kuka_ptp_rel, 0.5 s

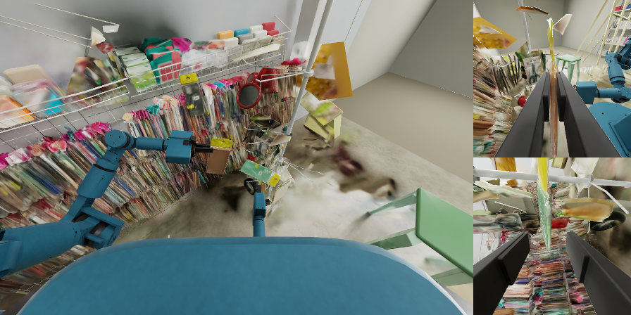R joints 108 -95 3 60 -62 -81 21, 460 -106 559, 98 -9 -19, -19 1 -98, 43. L joints -115 -78 116 -101 -84 66 52, 510 109 814, 8 -97 -21, -100 -8 0, 7. Torso joints 56. Base. Camera 63 2 1287, 65 0 -76, -1 -100 0

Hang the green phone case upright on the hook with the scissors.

R: PTP_REL {A1 3.83, A2 -5.48, A3 -2.03, A4 -6.30, A5 2.65, A6 -3.42, A7 1.49}
R: GRIP(41.7)
L: GRIP(0.0)
